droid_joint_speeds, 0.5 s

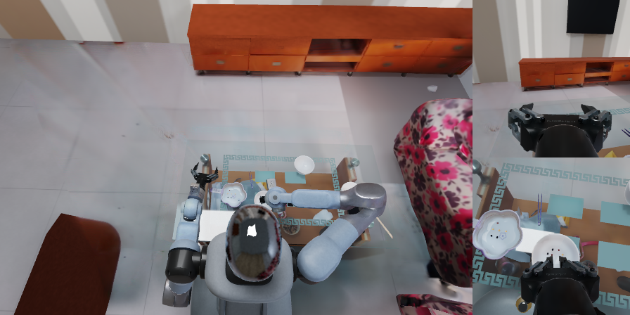R joints 25 42 -81 126 138 -10 68, 366 -114 80, 29 5 -95, 17 -99 0, 14. L joints 74 -80 -31 -116 -9 25 6, 537 205 147, 95 -16 -28, -16 -99 0, 103. Camera -97 42 1384, 48 1 -88, 3 -100 1

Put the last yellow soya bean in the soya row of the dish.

[0.01, -0.13, -0.05, 0.04, -0.06, -0.05, -0.05, 0.86, 0.00, 0.00, 0.00, 0.00, 0.00, 0.00, 0.00, 0.00]
